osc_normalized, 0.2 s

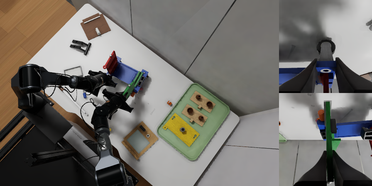R 322 -43 176, 69 6 -72, -8 100 1, 8. L 352 118 60, 48 11 -87, -20 98 1, 30. Camera 204 -239 1191, 16 14 -98, 64 -77 0

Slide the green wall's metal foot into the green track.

[0.000, 0.000, 0.000, 0.000, 0.000, 0.000, 1.00, 0.002, 0.015, -0.001, 0.006, 0.000, 0.012, 1.00]
